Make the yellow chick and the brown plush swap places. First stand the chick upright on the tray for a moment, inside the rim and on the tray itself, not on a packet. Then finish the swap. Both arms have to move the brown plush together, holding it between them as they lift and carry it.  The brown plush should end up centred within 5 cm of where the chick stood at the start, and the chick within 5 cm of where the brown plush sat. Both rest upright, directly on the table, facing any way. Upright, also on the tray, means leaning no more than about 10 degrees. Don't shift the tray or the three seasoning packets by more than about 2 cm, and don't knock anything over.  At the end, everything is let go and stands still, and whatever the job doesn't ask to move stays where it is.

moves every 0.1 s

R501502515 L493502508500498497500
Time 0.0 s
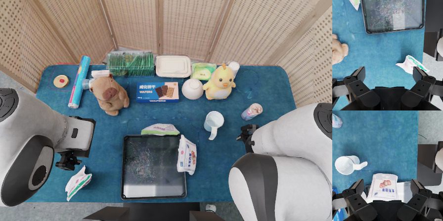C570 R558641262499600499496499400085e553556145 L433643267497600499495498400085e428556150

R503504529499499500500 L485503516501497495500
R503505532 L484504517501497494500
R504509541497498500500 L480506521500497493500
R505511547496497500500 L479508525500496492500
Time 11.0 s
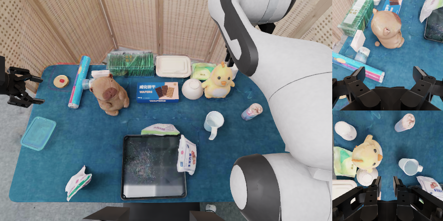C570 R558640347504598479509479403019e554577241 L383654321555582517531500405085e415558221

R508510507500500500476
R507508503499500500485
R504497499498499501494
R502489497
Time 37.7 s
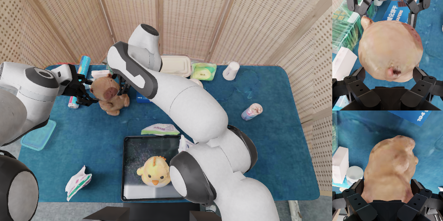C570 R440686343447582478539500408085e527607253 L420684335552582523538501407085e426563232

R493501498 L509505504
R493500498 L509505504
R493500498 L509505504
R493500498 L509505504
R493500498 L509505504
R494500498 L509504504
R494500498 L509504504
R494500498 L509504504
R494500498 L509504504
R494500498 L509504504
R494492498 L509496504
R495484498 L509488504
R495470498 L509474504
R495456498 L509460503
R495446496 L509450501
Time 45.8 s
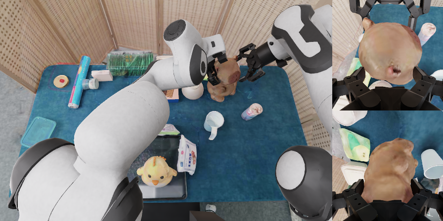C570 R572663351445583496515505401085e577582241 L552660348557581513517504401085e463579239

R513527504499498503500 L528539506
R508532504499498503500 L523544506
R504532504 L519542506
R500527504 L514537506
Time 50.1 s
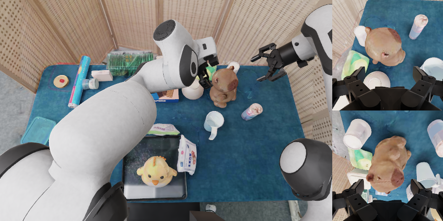C570 R593663353441581497516508402085e586593245 L543659342554583509513502401085e458572235

R517486486496500498500 L455494454494502513500
R516489487496500498500 L454496451494502513500
R516491487496500498500 L454496449494502513500
R514493488496500498500 L453496448494502513500
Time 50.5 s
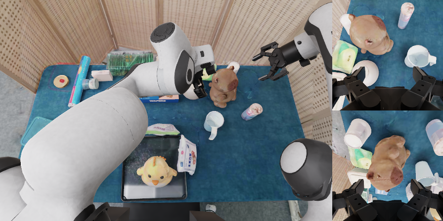C570 R593661352441581497516508402085e586593245 L536659330547588503510497401085e455566228

R514494488496500498500 L453496447495502513500
R513495488496500498500 L453497447495502513500
R513495488496500498500 L453497447495502513500
R512496491497500498500 L453497447495502513500
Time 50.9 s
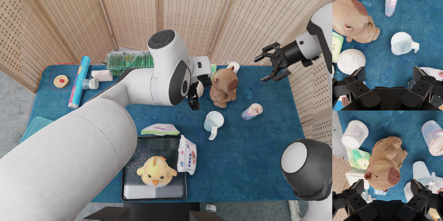C570 R595661350442581495516505401085e587593245 L529659317539592497508493401085e451560221

R508497494 L453496447495502512500
R504498497 L454496448495501512500
L453496449495501512500
L453497449495501513500
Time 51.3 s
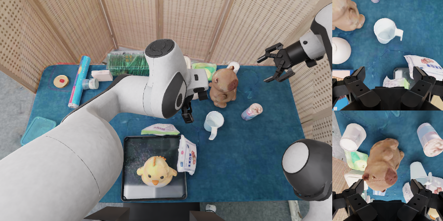C570 R597660349443582494516504401085e587593244 L521659303531594491506488401085e447555213

R498501500 L454497449495502513500
R498501501 L454497449496502512500
R498501501 L455496449496502512500
L455496450496501512500
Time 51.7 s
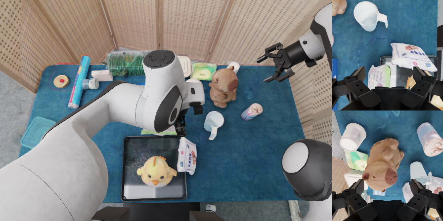C570 R597660349443582494516504401085e587593244 L515659292524596485504484401085e443552206

L455496450496501512500
L455497450496502512500
L456497450496502512500
L456499450496502512500
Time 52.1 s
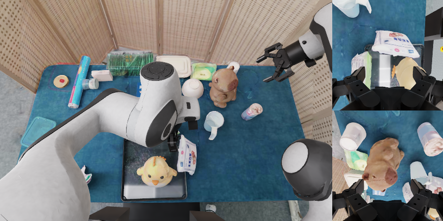C570 R597660349443582494516504401085e587593244 L506659277515597479503478403085e438550198

L458500452497502512500
L460501456498501512500
L464501464499501510500
L467501470499500508500
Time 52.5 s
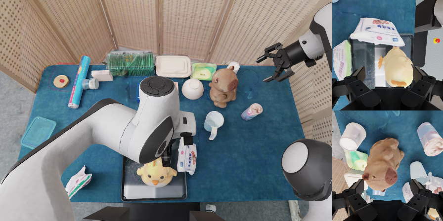C570 R597660349443582494516504401085e587593244 L500660266507596474502474403085e434549191

L469501474500500507500
L471501478501500506500
L473501480501500506500
L475500483501500506500
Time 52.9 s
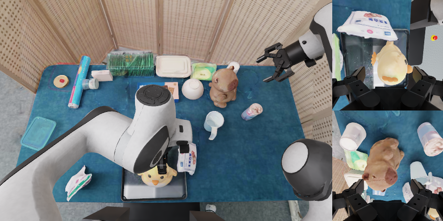C570 R597660349443582494516504401085e587593244 L497661260506596473502473404085e432548188

L477500485501500505500
L478499486501500505500
L478499486501500505500
L478499487501500505500
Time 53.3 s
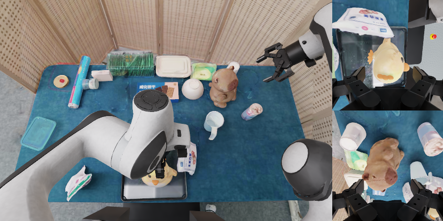C570 R597660349443582494516504401085e587593244 L496661258505596473502473404085e431548186

L479499489501499505500
L481499492502499505500
L482498493502499505500
L483498495502500505500
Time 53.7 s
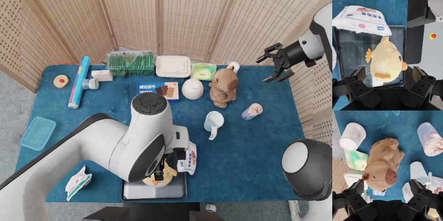C570 R597660349443582494516504401085e587593244 L495661256505596473502473404085e430548184

L483499496502500505500
L483499496501500505500
L486499496501500503500
L490498497
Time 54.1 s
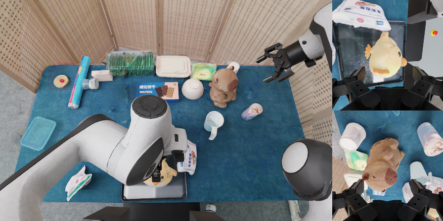C570 R597660349443582494516504401085e587593244 L492661255501597474503474403085e429548183

L493498499
L496499500
L498500502
L500501502
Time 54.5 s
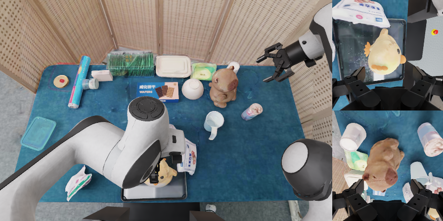C570 R597660349443582494516504401085e587593244 L490661255501597475503475403085e428548181

L500501502
L501501501
L501501501
L501501501
L501501501
L501501501
L501501501
L501501501
L501513503499502500500
L502523505
L502527506500503500500
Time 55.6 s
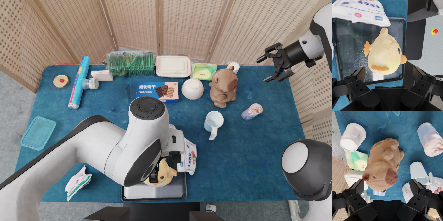C570 R597660349443582494516504401085e587593244 L490663255500596473503473404085e429548183

L502529505
L502526503
L502522502501502499500
L503517501
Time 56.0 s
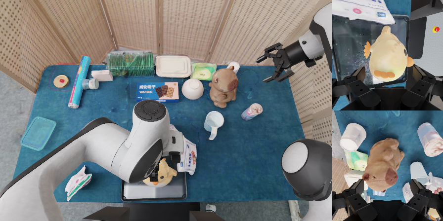C570 R597660349443582494516504401085e587593244 L490670255499596472502472404085e432548187

L504514500
L504513500
L504512499
L505510499
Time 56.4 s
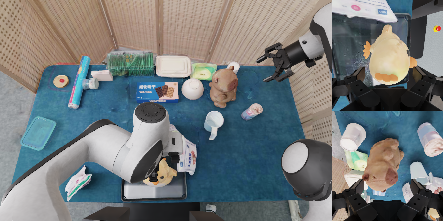C570 R597660349443582494516504401085e587593244 L489673255499596472501472404085e433548189

L505510498
L506510498
L506508498
L507506498
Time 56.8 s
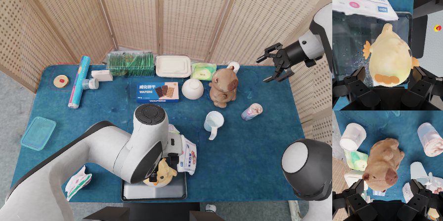C570 R597660349443582494516504401085e587593244 L489675255499596472501472404085e433548189

L507504499502501498460
L507503499502501498460
L507503499502501498460
L506503498501501498460
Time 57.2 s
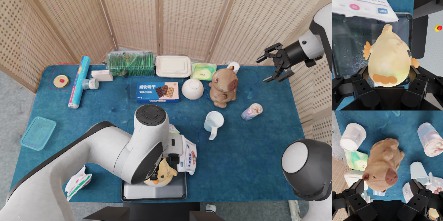C570 R597660349443582494516504401085e587593244 L489675255499596473500473404070e433548189

L505504498501500499460
L504504498501500499460
L504504498501500499460
L503504499
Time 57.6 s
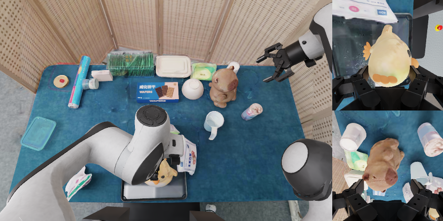C570 R597660349443582494516504401085e587593244 L490675255499596474499474404070e433548189

L503504499
L503504499
L503504499
L502504499
L502504499
L502504499
L502504499
L502504499
L502504499
L502504499
L502504499
L502504499
L502504498
L502504498
L502504499
L502504498
L501500498
L500497499
L500497499
L500497499
L500497499
L500497499
L500497499
L500497499
L500498499
L501498499
L501498499
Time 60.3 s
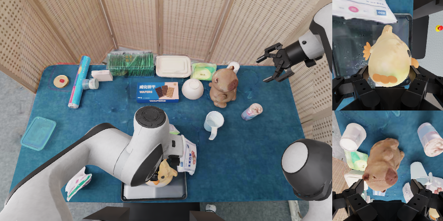C570 R597660349443582494516504401085e587593244 L490675255499597474499474403070e433548189

L501498500
L501498500
L500498500
L500498500
L499498500
L495488500
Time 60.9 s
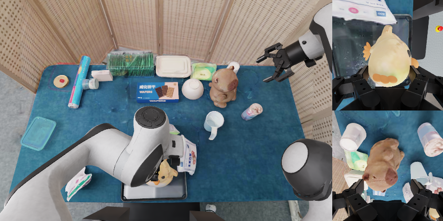C570 R597660349443582494516504401085e587593244 L490675255500597474499474403070e432548188

L490479499
L473469501
L457462504
L446466509
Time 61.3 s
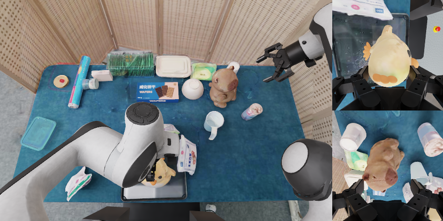C570 R597660349443582494516504401085e587593244 L486667255501597474501474403070e429548183

L441472512
L441479511
L455488507
L456493509499503502490
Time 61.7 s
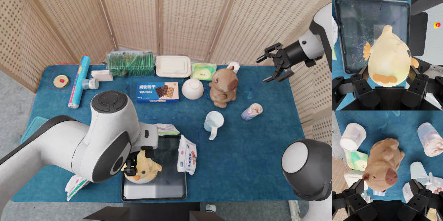C570 R597660349443582494516504401085e587593244 L472661259502597475502475403070e424549176

L454497512499503502490
L449498516499503503490
L456499513499503502490
L457498517499503502490
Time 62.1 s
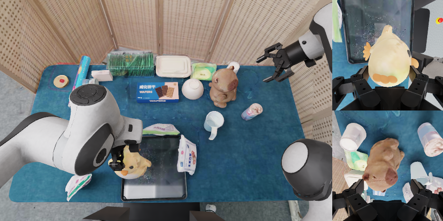C570 R597660349443582494516504401085e587593244 L462661262502597475502475403070e423549175

L457498521499503502490
L453498526499503503490
L461498524498503503490
L463499530498503503490
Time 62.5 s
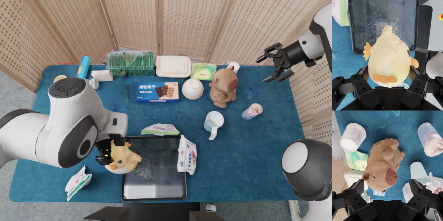C570 R597660349443582494516504401085e587593244 L451660267503597477502477403070e423549176

L465500536497503503490
L462501543497503504490
L467502537497503504490
L469502541497503504490
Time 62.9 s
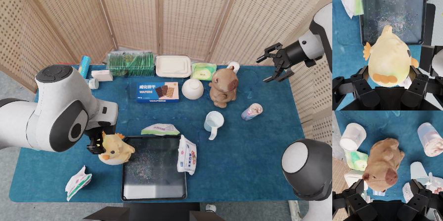C570 R597660349443582494516504401085e587593244 L444660276503597477502477403070e424548182

L471503545497503504490
L471502550497503504490
L474503543497503504490
L476504545496503504490
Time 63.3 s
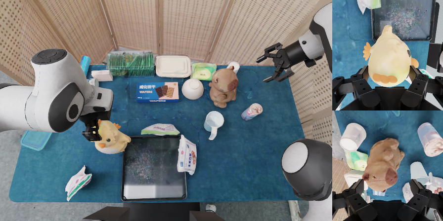C570 R597660349443582494516504401085e587593244 L440659285503598478502478402070e426548190

L478504548496503504490
L479503553496503503490
L482503544496503503490
L485504545495502502490
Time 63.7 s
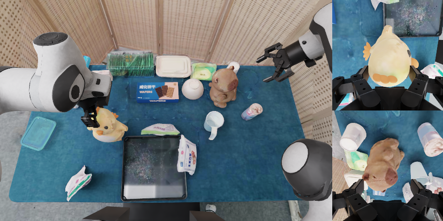C570 R597660349443582494516504401085e587593244 L436659298501598479502479402070e429550201

L488504547495502502490
L489504553495502501490
L490504544496502501490
L490505546496501501490
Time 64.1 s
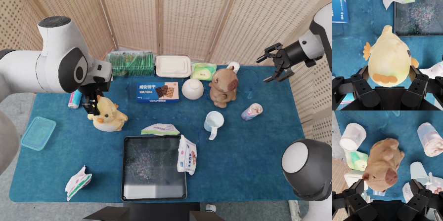C570 R597660349443582494516504401085e587593244 L436659310500598479502479402070e432553212

L490505548496501501490
L489505553496501501490
L489505545496502501490
L489507547495502501490
